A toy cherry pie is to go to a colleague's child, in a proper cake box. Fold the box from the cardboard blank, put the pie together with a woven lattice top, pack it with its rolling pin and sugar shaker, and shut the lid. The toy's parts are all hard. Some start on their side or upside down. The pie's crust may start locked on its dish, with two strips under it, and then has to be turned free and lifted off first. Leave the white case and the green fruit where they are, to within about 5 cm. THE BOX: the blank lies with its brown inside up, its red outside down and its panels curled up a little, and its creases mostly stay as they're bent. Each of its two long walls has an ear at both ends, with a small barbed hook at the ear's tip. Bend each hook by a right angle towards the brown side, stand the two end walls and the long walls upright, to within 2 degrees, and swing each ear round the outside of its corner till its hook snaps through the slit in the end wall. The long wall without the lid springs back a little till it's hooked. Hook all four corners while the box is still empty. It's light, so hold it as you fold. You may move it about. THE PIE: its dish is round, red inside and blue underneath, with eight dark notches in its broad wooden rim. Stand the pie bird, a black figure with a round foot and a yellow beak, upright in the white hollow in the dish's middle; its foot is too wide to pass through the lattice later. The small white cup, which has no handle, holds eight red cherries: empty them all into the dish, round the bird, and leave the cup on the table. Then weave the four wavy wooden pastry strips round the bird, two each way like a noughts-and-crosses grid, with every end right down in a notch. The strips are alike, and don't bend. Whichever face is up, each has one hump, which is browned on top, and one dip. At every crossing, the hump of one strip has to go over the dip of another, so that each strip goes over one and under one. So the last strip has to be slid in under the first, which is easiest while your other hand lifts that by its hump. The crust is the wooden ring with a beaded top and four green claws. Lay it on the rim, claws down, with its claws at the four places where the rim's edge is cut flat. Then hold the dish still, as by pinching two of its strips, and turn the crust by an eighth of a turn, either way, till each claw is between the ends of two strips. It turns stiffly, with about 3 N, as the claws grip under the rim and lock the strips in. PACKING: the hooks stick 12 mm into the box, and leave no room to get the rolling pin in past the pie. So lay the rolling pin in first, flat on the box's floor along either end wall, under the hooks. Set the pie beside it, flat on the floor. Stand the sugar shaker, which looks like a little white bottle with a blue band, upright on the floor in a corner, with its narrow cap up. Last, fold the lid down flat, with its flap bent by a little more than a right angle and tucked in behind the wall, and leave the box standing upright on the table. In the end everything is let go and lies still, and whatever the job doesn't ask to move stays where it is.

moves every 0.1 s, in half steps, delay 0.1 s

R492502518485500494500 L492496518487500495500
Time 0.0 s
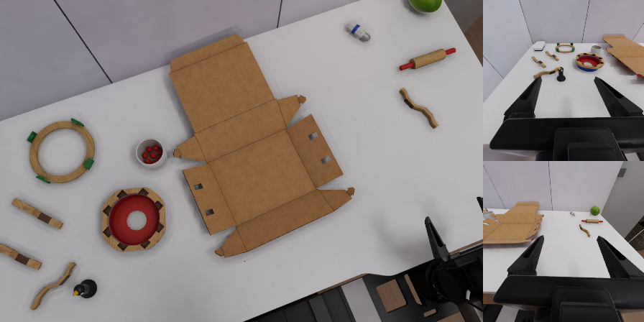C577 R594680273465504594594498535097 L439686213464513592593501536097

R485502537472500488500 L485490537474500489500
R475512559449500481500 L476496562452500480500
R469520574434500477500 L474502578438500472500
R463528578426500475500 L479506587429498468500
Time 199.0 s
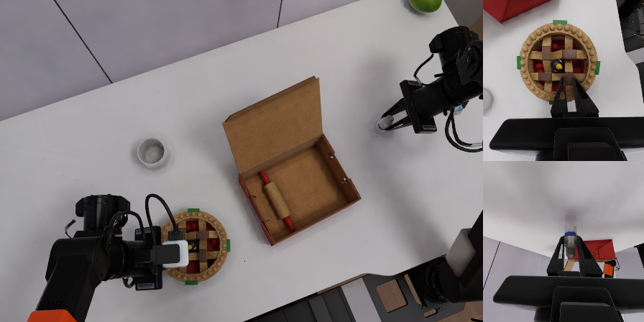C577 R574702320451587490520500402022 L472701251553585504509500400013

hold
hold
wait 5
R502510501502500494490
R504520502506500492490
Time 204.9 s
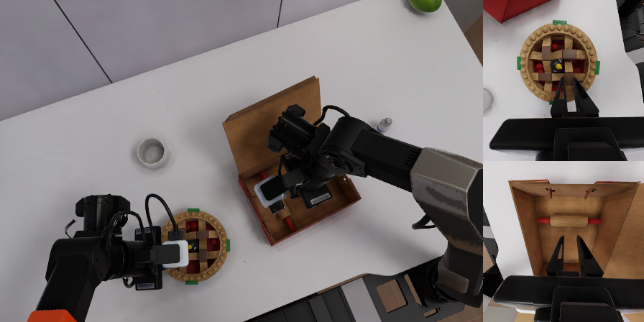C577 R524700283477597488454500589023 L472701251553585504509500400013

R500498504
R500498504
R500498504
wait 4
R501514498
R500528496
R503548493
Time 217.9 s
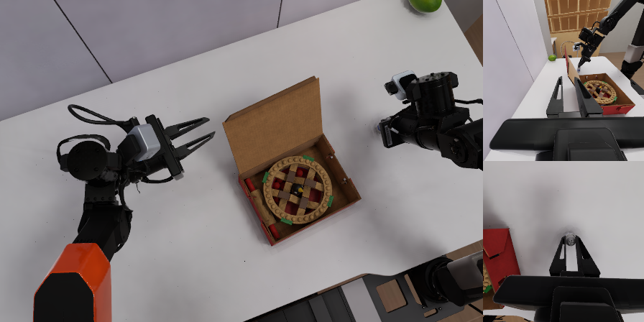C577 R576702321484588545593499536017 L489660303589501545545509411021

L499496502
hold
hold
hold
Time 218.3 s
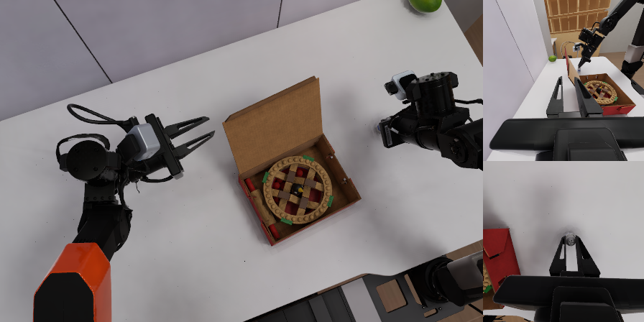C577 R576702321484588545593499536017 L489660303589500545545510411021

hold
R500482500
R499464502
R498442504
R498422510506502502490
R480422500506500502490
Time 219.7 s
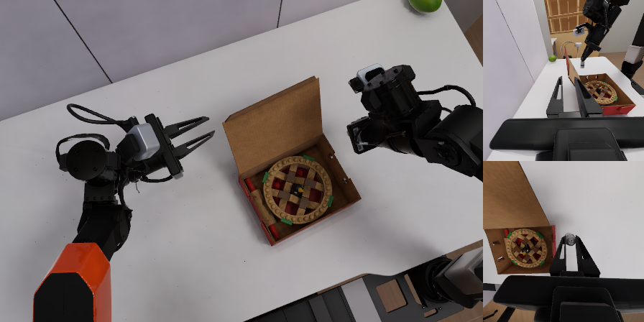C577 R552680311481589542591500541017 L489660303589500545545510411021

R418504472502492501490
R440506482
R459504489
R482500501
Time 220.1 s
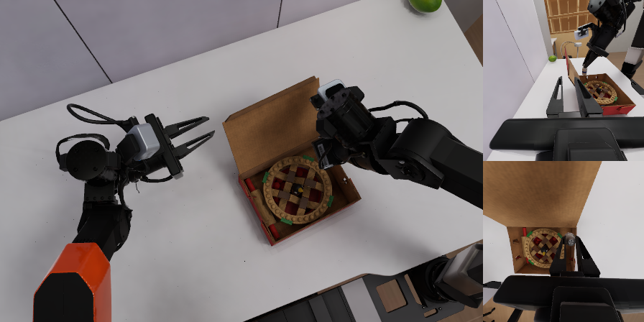C577 R538681305479589541589500546017 L489660303589500545545510411021

R494496504
R500494506
R500494506
R500494506
R500494506
R498494504
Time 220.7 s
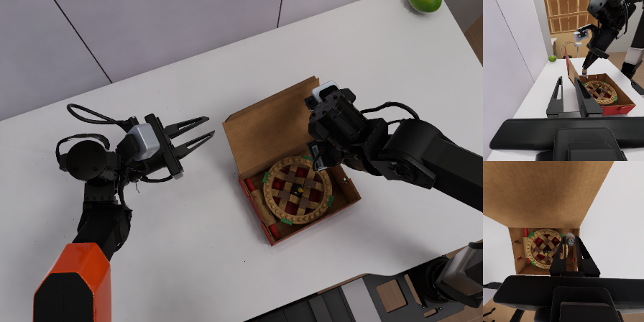C577 R537681305479589541589499546017 L489660303589500545545510411021

R499496502
hold
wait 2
R500508500501500503490
R502518501503498503490
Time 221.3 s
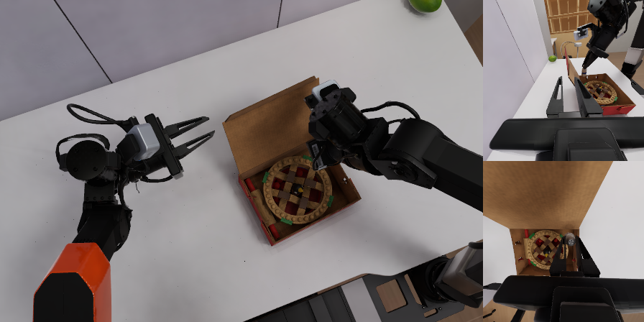C577 R537681305479588542589500545017 L489660303589500545545510411021

R506534502504498502490
R507538503504500502490
R505540504
R502540505
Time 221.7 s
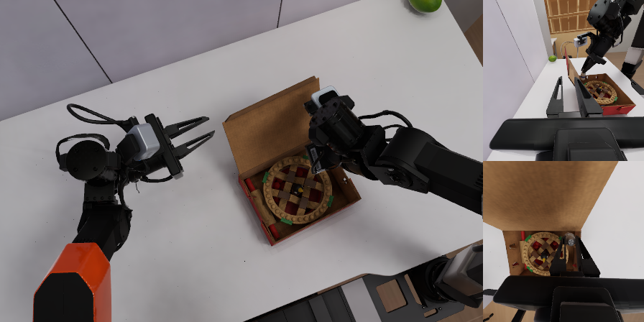C577 R537687306477587544589500545017 L489660303589500545545510411021

R501542503
R502546501
R503550499
R503550499
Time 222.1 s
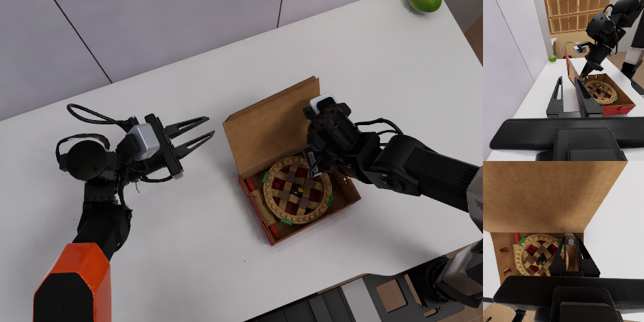C577 R537694307477586545589501545017 L489660303589500545545510411021

R503540499
R503528499
R500518500
R500512500
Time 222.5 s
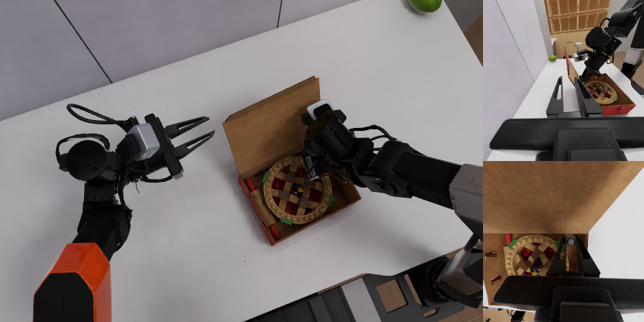C577 R537700307477587544589501545017 L489660303589500545545510411021

R502508501498498499514
R502504501
hold
R502504501501500498492
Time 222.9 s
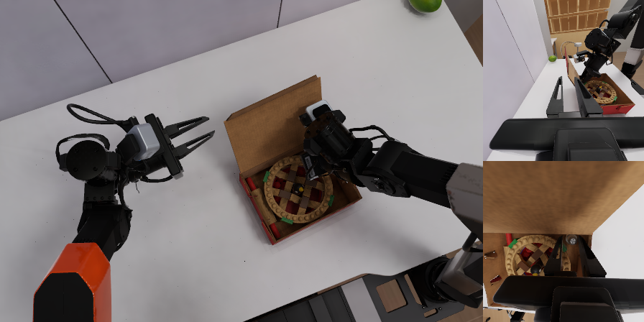C577 R536701306476587544589501546028 L489660303589500545545510411021

R504504502501500498491
R503504499498500499495
hold
hold
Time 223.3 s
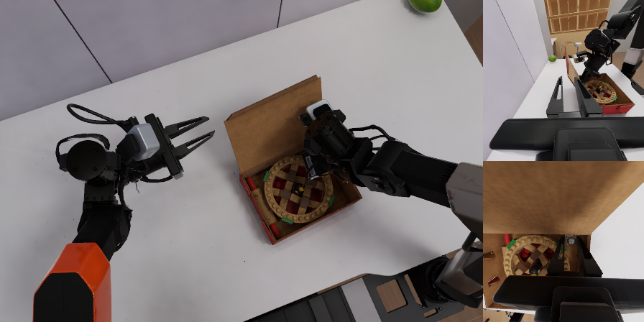C577 R537702307477587544589501545021 L489660303589500545545510411021

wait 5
R498484499
R498468499
R500440496
R502422490
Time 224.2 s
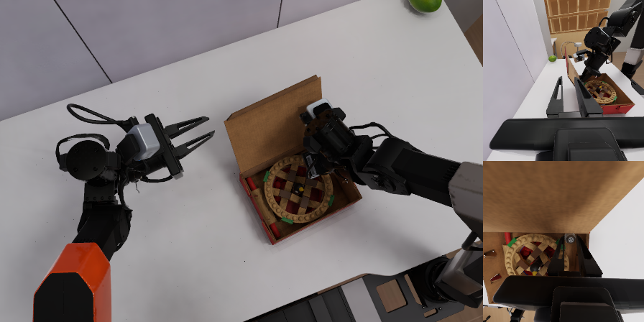C577 R538699306479588542589500545021 L489660303589500545545510411021

R506412490499492502500
R512414492496484498500
R522428500484462496500
R527442507474444494500
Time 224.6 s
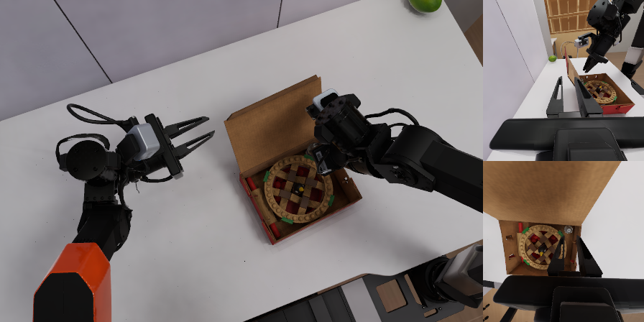C577 R539685304476590536583500555021 L489660303589500545545510411021

R534450517476442501500
R534458518475444507500
R535466519480448518500
R532470522484450528500
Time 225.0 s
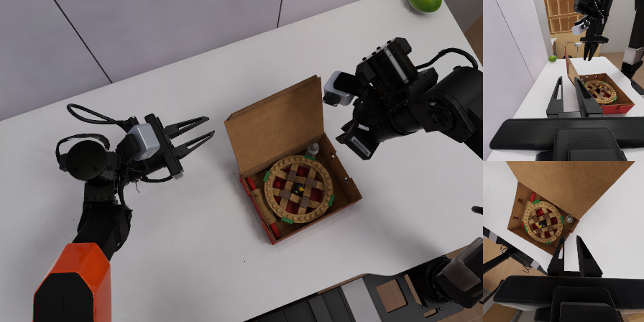C577 R545674304463593507550513586021 L489660303589500545545510411021

R534478518492454536491
R533482520497460542491
R534488517508466549490
R536490517515472552494
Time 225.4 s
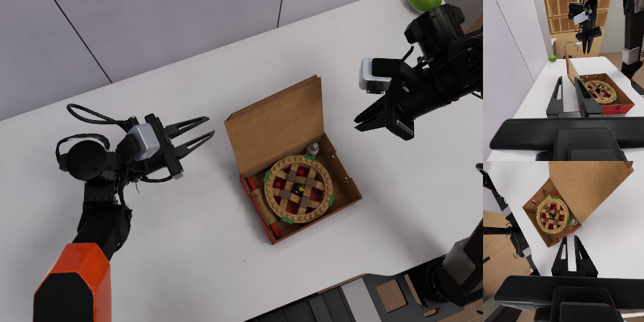C577 R551669307440579487510524597011 L489660303589500545545510411021

R536492513523480553491
R533492514527486555495
R527496507522494540500
R519498506516500524500
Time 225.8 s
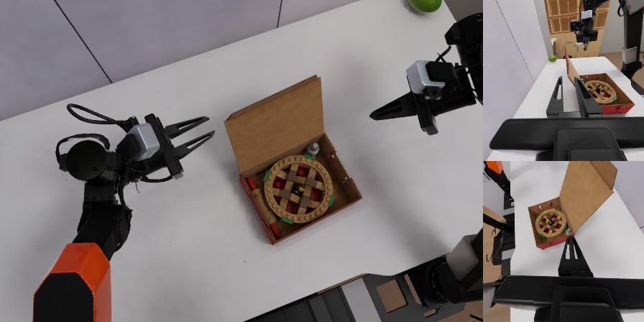C577 R557667310416553486488506599000 L489660303589500545545510411021

R508496501511500511500
R503496499
R501496498
hold
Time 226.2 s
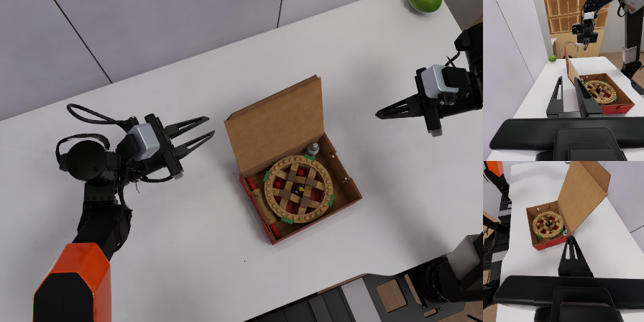C577 R558667310413547489487500599000 L489660303589500545545510411021

hold
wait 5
L519498506
L536496513
L551496517
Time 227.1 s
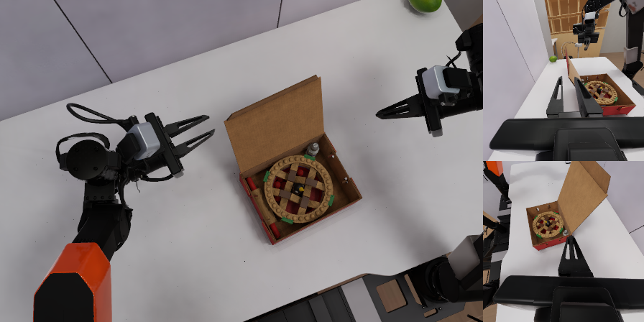C577 R559667310413547489487500599000 L490659304589500546545510412021

L558502522
L545506517
L534508512
L517506507497500501479
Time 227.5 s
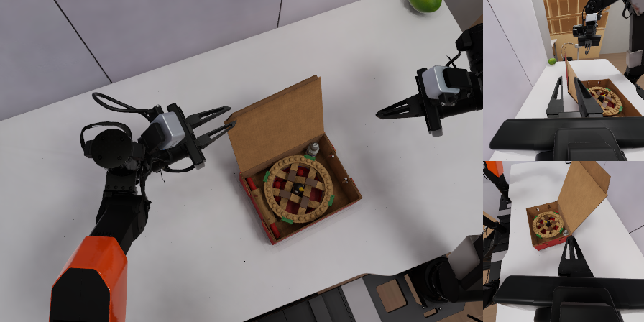C577 R559667310413547489487500599000 L498658307589500545545510411021

L509504504497500501479
L504502502500500500492
L504502500
L504504500
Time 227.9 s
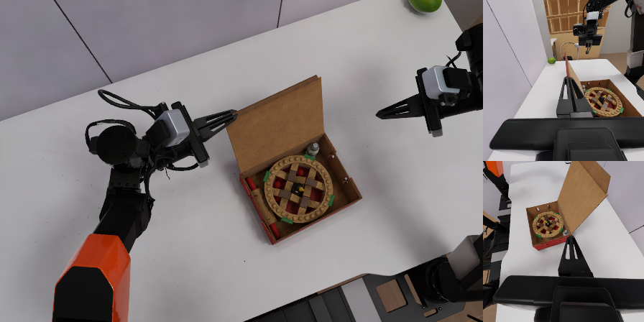C577 R559667310413547489487500599000 L499658308589500545545509411002

L504502500
L504502500
L504502500
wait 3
L505496489516500509498
L509492478532500516498
L517488466548500525498
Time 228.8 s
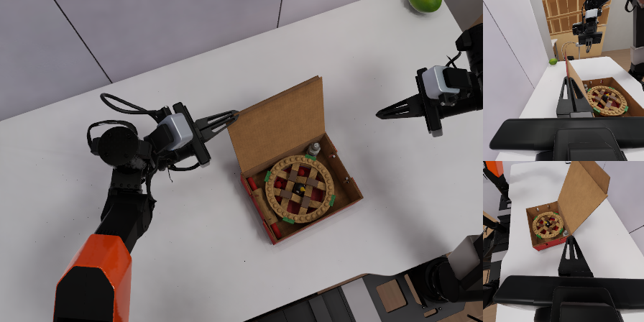C577 R559667310413547489487500599000 L500658307589500546545519413002

L520486456559502531498
L524486454560502532498
L522488453561502530498
L522490453561502530498
